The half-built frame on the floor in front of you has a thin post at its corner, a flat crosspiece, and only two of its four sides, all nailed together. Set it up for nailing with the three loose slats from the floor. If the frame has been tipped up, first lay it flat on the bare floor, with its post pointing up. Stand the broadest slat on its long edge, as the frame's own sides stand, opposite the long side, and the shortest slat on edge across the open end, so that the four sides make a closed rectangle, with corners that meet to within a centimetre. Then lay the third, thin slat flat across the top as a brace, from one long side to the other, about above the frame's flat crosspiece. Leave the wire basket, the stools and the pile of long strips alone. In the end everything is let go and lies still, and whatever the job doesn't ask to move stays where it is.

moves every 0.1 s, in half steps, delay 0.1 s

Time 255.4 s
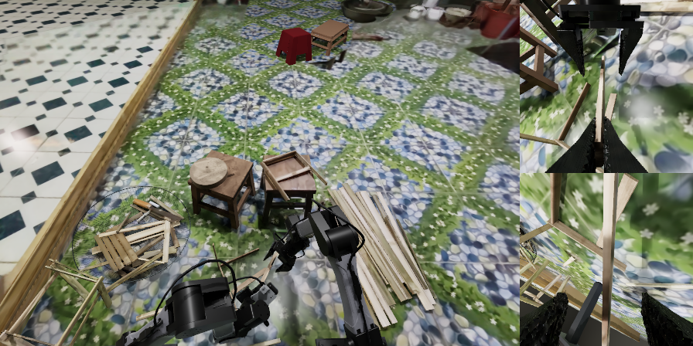C548 R515761351439576477572541444067 L507745327533551579571542443007

hold
L496502500
L496504500
L496504498
L498504498
L498502498
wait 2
R500500500500500500460
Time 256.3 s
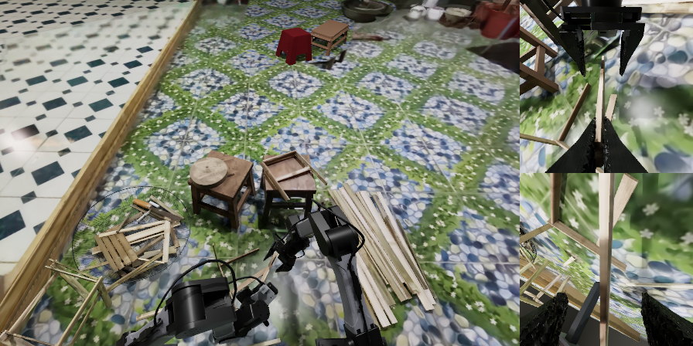C548 R515761351439576477572541444067 L507745327533551579571542444007

R500500502500500500460
R500500500500500500460
R500500500500500500472
R500500500500500500482
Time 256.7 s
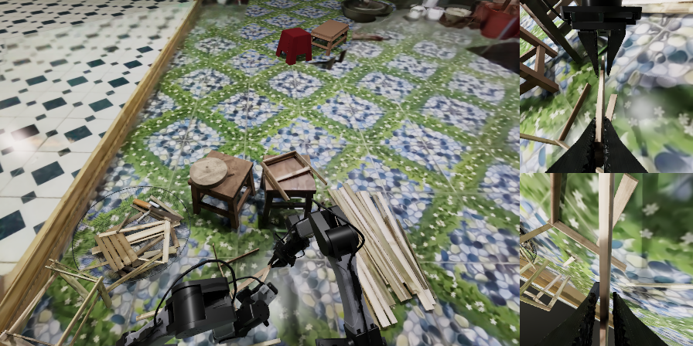C548 R516761351439576477572541444012 L507745327533551580571542444007

R500500500500498500495
R500500500500498500495
R500500502500498500495
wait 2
L500502500498500500540
L500502500498500500540
L500502498498500500539
